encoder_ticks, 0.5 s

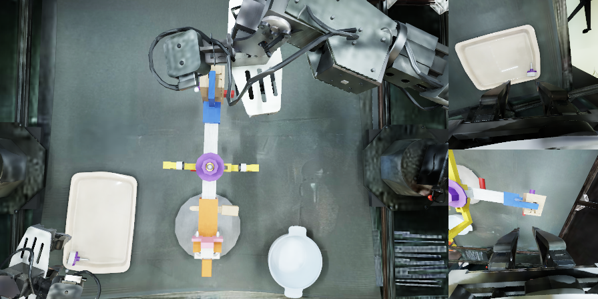R joints -20 13 -20 2 94 -27, 140 -60 240, -1 5 -100, 99 14 0, 27. L joints -51 -16 48 9 50 -42, -175 299 72, -2 -16 -99, -96 28 -3, 55. Camera -3 -2 699, 7 -5 -100, 0 -100 5
1818,2199,1818,2068,3114,1741,27,1463,1869,2598,2155,2612,1574,55

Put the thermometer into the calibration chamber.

1820,2201,1824,2068,3115,1745,28,1438,1901,2557,2118,2649,1575,56
